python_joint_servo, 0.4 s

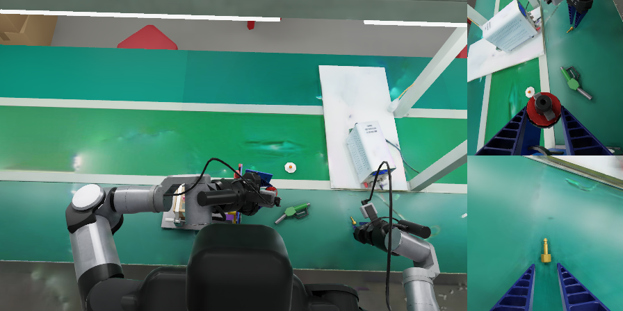R joints 10 -58 -3 -86 -79 50 -132, 305 -477 23, 46 20 -86, 39 -92 0, 29. L joints -65 42 -56 -123 51 56 100, 340 -124 270, 26 -73 -63, -90 6 -44, 41. Camera 30 -11 1227, 41 0 -91, 3 -100 1
right.servo_j([0.170, -1.004, -0.059, -1.504, -1.376, 0.870, -2.310])
right.gripper.move(0.029)
left.servo_j([-1.143, 0.731, -0.981, -2.152, 0.892, 0.983, 1.740])
left.gripper.move(0.041)

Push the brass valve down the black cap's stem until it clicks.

right.servo_j([0.132, -0.987, -0.033, -1.467, -1.363, 0.862, -2.320])
right.gripper.move(0.028)
left.gripper.move(0.000)
